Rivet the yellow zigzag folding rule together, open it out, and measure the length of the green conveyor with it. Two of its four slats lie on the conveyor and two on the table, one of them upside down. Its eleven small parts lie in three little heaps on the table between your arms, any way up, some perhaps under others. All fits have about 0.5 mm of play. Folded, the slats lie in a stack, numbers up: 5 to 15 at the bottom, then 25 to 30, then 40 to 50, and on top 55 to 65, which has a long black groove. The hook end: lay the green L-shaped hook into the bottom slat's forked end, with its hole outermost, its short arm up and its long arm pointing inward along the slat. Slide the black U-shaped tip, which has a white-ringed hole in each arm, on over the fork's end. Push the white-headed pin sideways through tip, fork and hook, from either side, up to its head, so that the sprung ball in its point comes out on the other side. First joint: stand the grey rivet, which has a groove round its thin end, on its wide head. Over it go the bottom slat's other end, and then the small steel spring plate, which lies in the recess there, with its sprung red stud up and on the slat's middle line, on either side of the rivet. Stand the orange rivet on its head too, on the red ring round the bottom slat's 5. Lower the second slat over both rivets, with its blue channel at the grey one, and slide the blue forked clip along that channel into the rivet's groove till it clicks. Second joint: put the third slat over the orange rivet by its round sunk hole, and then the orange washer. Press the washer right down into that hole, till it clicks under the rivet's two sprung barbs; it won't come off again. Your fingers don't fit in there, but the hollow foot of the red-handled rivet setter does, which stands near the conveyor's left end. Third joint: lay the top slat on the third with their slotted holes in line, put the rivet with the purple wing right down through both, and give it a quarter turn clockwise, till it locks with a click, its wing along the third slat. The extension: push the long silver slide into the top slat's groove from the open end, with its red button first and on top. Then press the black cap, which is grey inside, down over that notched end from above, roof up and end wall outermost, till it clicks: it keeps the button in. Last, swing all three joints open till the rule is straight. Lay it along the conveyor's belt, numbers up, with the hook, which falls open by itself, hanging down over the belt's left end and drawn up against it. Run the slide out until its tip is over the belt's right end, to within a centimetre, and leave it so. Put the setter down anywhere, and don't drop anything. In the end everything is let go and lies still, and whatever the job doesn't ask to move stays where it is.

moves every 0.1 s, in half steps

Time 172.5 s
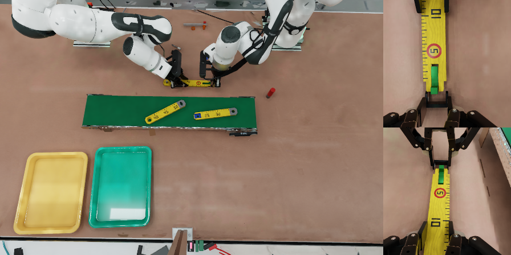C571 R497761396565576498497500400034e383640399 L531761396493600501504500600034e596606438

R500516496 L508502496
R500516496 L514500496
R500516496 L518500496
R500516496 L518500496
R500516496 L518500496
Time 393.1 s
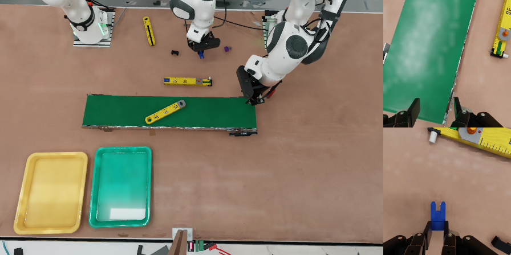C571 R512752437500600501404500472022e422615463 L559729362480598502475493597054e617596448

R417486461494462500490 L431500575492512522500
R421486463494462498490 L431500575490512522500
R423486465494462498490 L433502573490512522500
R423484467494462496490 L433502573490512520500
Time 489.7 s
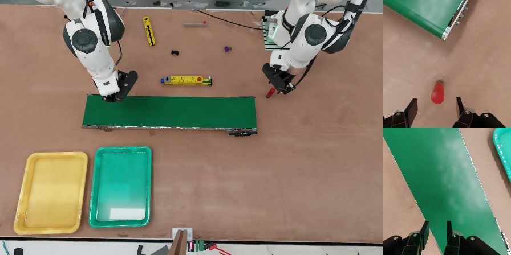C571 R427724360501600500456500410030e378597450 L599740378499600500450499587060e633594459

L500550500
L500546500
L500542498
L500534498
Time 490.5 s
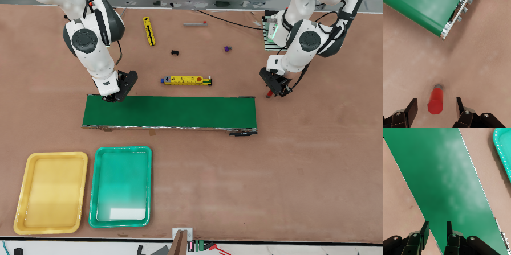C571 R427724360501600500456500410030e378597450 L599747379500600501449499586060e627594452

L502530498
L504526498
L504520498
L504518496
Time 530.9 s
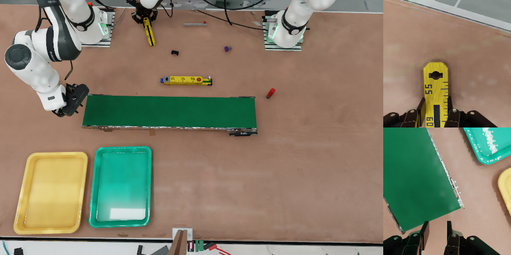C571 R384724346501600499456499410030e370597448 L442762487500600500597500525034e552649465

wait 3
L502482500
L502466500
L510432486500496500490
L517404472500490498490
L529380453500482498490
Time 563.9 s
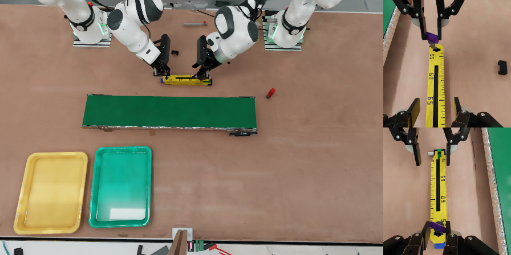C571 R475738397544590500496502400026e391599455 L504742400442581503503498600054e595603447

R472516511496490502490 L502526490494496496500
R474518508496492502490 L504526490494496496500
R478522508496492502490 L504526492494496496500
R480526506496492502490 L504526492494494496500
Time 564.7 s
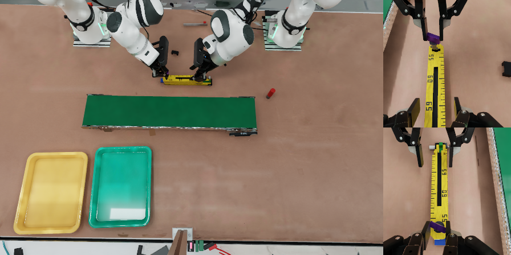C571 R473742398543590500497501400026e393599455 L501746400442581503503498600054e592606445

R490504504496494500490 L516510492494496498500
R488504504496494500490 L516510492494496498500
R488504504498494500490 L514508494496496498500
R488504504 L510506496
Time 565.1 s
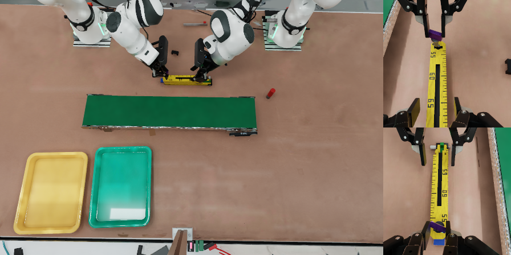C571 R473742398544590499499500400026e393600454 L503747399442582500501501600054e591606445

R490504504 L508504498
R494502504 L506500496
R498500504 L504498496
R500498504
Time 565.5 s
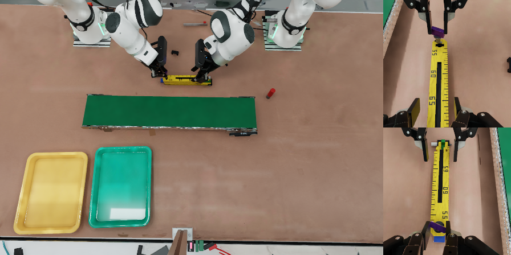C571 R472743398543590500500500400026e392600454 L503747399443582499500501600054e591606445

R500496502
R500496502 L500498504
L500498504
L500498504
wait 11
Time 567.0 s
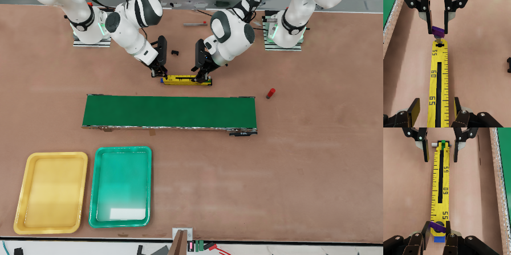C571 R472742398544590499500500400026e392599454 L503747399443582500500501600054e591606445

hold
hold
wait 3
L494506500
L488516500
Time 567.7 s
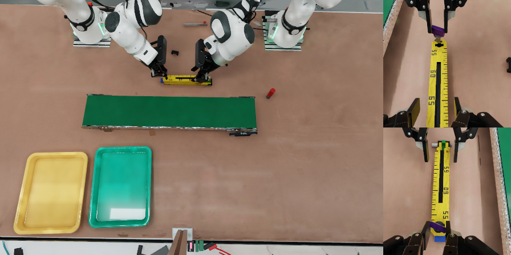C571 R472742399544590500500500400026e392599455 L503747399442582500501501600054e591606445

L482524500
L478532498
L478532496
L474536494
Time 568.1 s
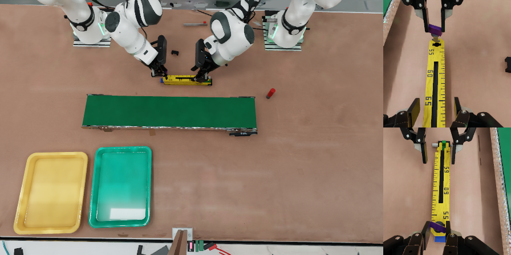C571 R472742399544590500500500400026e392599455 L503749400442581500501500600054e591606445

L470536491
L468536489
L470532489
L472532489
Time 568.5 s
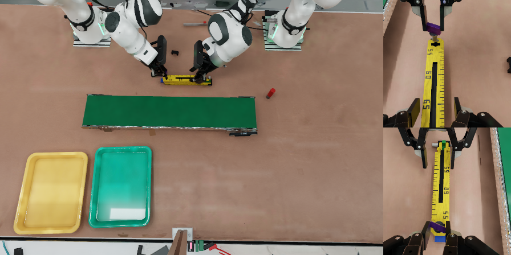C571 R472742399544590500500500400026e392599455 L501751400442581501501500600054e589608444

L472534489
L474532488
L476530488
L478526488
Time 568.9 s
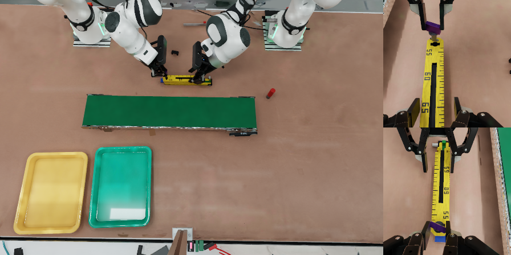C571 R472742399544590500500500400026e392599455 L500753400442581501501500600054e587609443

L480524488
L480522488
L482520488
L482520488
L484520488
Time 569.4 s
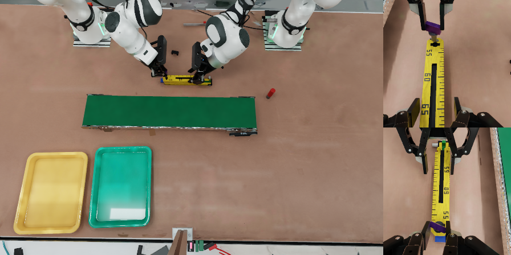C571 R472742399544590500500500400026e392599455 L499753400442581501501500600054e586610442

L484520488
L486520488
L492516490
L498510492
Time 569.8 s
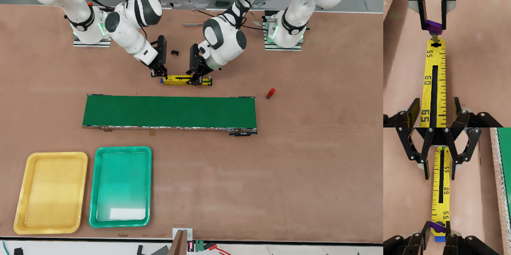C571 R472742399544590500500500400026e392599455 L497756400442582501501500600054e584612441

L502502494
L502496496
L504492498
L504492500
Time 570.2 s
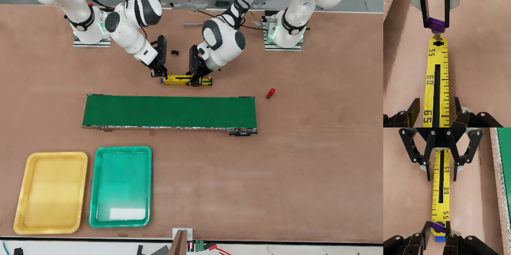C571 R472742399544590500500500400026e392599455 L497756399443582500500501600054e583613441

L504492502
L502492504
L502492504
L502494504
L502494504
L504494504
L504494504
L504494504
L504494504
L506496504
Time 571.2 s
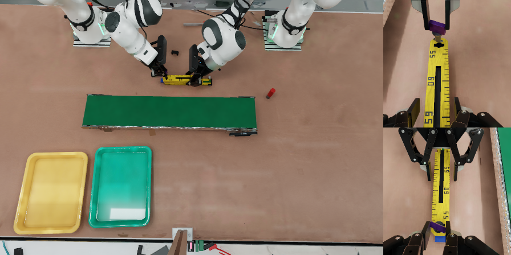C571 R472742399544590500500500400026e392599455 L497756398442582499501501600054e583612441

L506500504
L506500504
L502500502
L500500502
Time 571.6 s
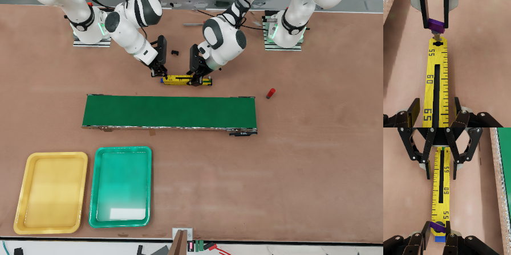C571 R472742399544590500500500400026e392599455 L498756399443582500501501600054e584612442

hold
hold
L498500500500500500460
L498500500500500500460
L498500500500500500460
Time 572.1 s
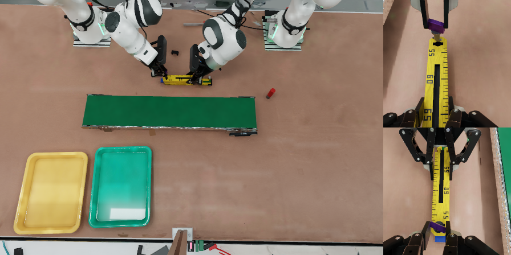C571 R472742399544590500500500400026e392599455 L498755399443582500501501600036e584612442

L498500500500500500462
L498500500500500500466
L498500500500500500466
L498500500500500500466
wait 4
L500504500
L500510500
L500512500
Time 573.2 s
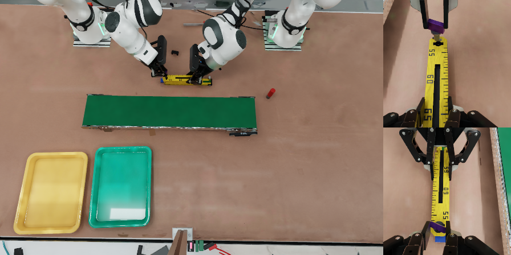C571 R472742399544590500500500400026e392599455 L498755399443582500500501600035e584612442

L500516500
L500516500
L500516500
L500516498
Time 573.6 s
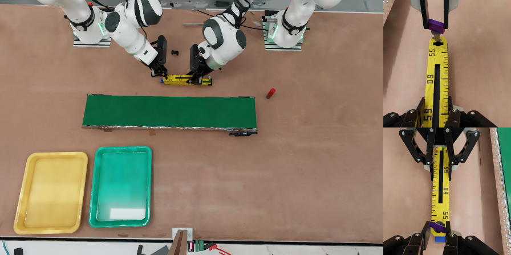C571 R472742399544590500500500400026e392599455 L498755399442582499500501600035e584612442

L500516498
L500516498
L498516498
L498516498
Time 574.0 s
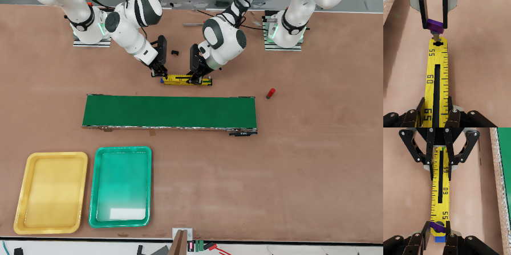C571 R472742399544590500500500400026e392599455 L498755399442582499500501600035e584612442

L498516498
R500502500500490502490 L498516498
R500502500502480502490 L498516498
R500502500504474502490 L498516498
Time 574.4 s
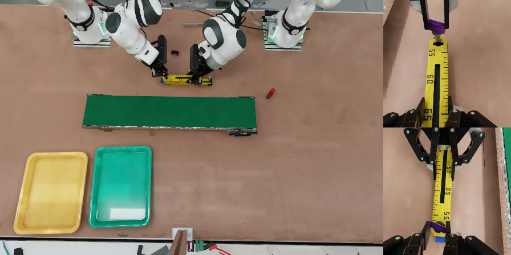C571 R472742399543590503506500400026e392599454 L498755399442582499500501600035e584612442

R500502496504470502490 L498516498
R498504494502468500490 L498516498
R498506492502464500490 L498516498
R498508492502464498490 L498516498
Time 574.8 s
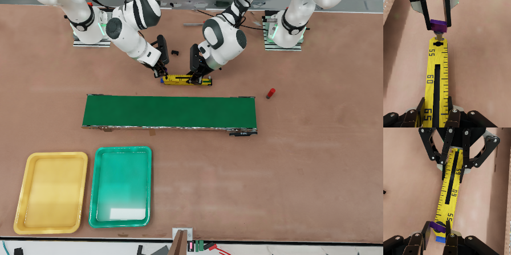C571 R472742400541591511520503402026e391599453 L498755399442582499500501600035e584612442

R498510492502464498490 L498516498
R500510492502468498490 L498516498
R500512492500470498490 L498516498
R502512492500478498490 L498516498
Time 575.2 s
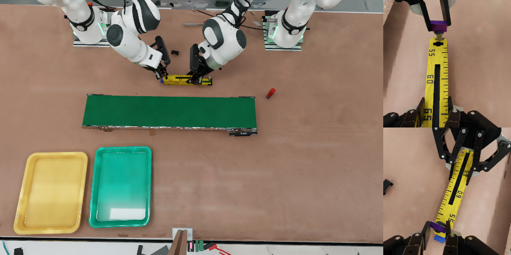C571 R472742400539590518533504406026e392600451 L498755399442582499500501600035e584612442

R502514494500484498490 L498516498
R502512494500490498490 L498516498
R500510494500492498490 L498516498
R500508494500492498490 L498516498
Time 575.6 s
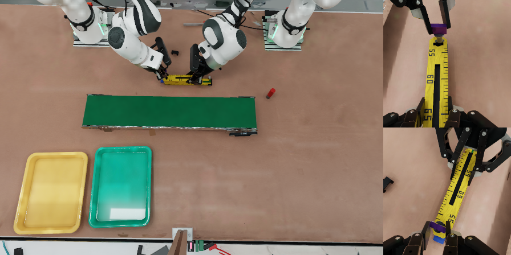C571 R472743400538590519536504407026e393601451 L498755399442582499500501600035e584612442

R500506494500494496490 L498516498
R500504494498494496490 L498516498
R500504494498494496490 L498516498
R502504496 L498516498
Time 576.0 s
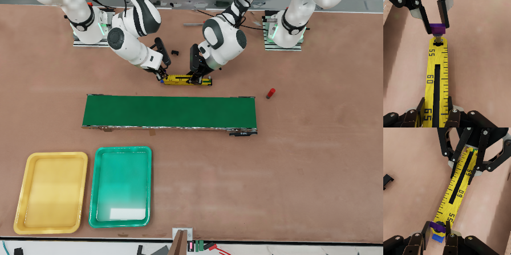C571 R471744399538590519538503408026e393601450 L498755399442582499500501600035e584612442

R504502498 L498516498
R506502500 L498516498
R508500502 L498516498
R506500504 L498516498
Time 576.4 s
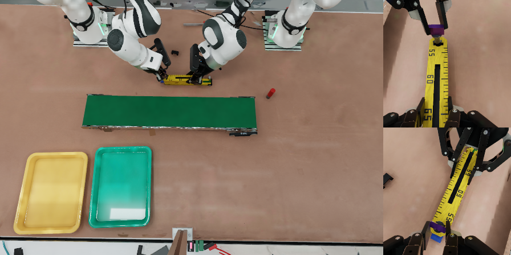C571 R472744399539590520539503408026e394601450 L498755399442582499500501600035e584612442

R504500502 L498516498
L498516498
L498516498
L498516498
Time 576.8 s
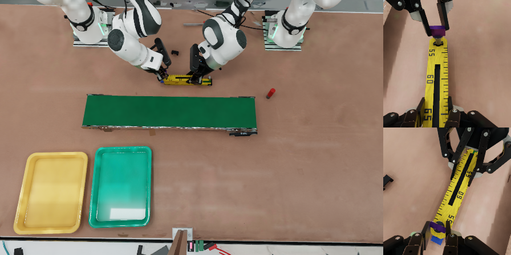C571 R472744399539590520539503408026e394601450 L498755399442582499500501600035e584612442

L498516498
R498500498500500496490 L498516498
R498500500500500492490 L498516498
L498516498
R496502502 L498516498
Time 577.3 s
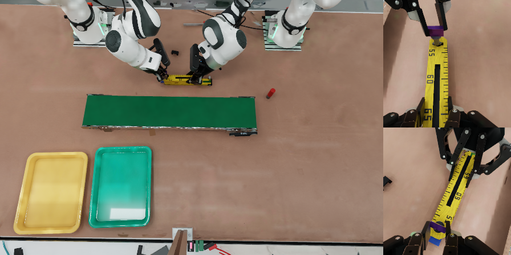C571 R473744398542588519539502408026e394601450 L498755399442582499500501600035e584612442

R494502504 L498516498
R496500506 L498516498
R496500506 L498516498
R496500504 L498516498
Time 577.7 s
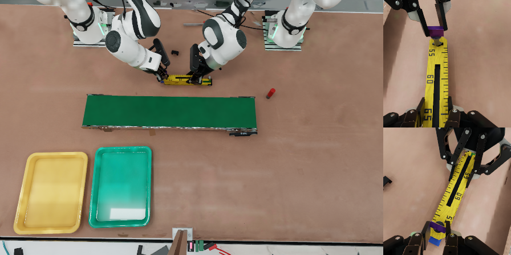C571 R473744398543588520539502408026e394601449 L498755399442582499500501600035e584612442

R494500504 L498516498
R494500504 L498516498
R496500502 L498516498
L498516498
L498516498
L498516498
L498516498
L498516498
L498516498
L498516498
L498516498
L498516498
L498516498
L498516498
L498516498
L498516498
L498516498
L498516498
L498516498
L498516498
R500498502 L498516498
L498516498
L498516498
L498516498
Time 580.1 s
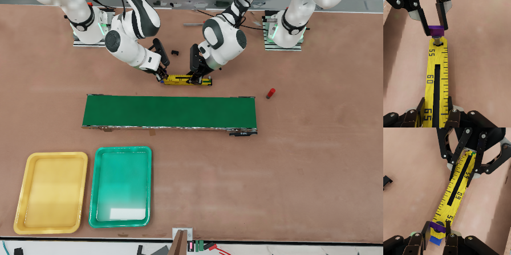C571 R472744399543588520539502408026e394601450 L498756399442582499500501600035e584612442

L498516498
L498516498
L498516498
L498516498
L498516498
R500504502 L498516498
R500510502 L498516498
R500510500 L498516498
R500508500 L498516498
R500508498 L498516498
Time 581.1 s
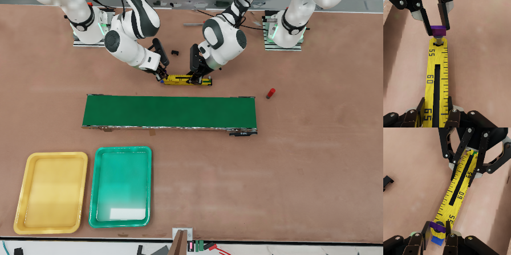C571 R472745399543588520539502408026e394601450 L498756399442582499500501600035e584612442

R502508496 L498516498
R502506496 L498516498
R502506496 L498516498
R502506496 L498516498
R502506498 L498516498
R502506498 L498516498
R502506498 L498516498
R500506498 L498516498
R500506496 L498516498
R500506496 L498516498
R500506496 L498516498
R502504496 L498516498
R502504496 L498516498
R502504496 L498516498
R502504496 L498516498
R502504496 L498516498
R502504498 L498516498
R502492496 L498516498
R502480494 L498516498
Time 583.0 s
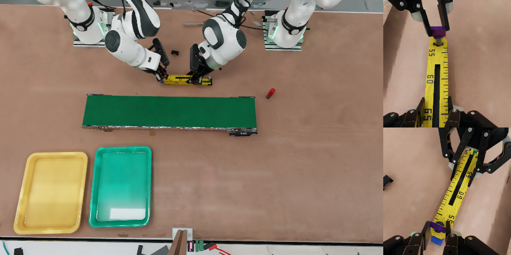C571 R472745399543588519539502408026e394601450 L498756399442582499500501600035e584612442

R502480496 L498516498
R500480498 L498516498
R498488500 L498516498
R496496502 L498516498
R496496502 L498516498
